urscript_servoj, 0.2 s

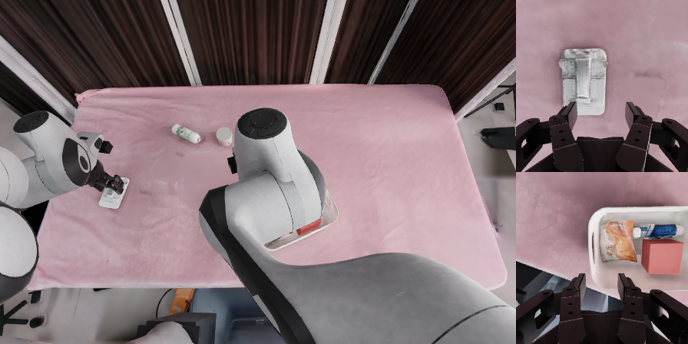R joints 13 -16 21 -146 13 124 -43, 327 -9 218, -13 2 -99, 39 -92 -7, 38. L joints 12 15 13 -136 -1 145 -10, 438 469 78, -9 1 -100, -16 -99 0, 56. Camera 154 -23 866, 40 4 -92, 1 -100 -3
servoj([0.2306, -0.2760, 0.3631, -2.5416, 0.2218, 2.1695, -0.7506]) # right
rq_move(141) # right
servoj([0.2170, 0.2550, 0.2247, -2.3667, -0.0131, 2.5363, -0.1796]) # left
rq_move(86) # left

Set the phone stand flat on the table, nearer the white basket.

servoj([0.2309, -0.2676, 0.3642, -2.5372, 0.2209, 2.1763, -0.7526]) # right
rq_move(140) # right
servoj([0.2453, 0.3066, 0.2164, -2.3350, -0.0453, 2.5730, -0.1296]) # left
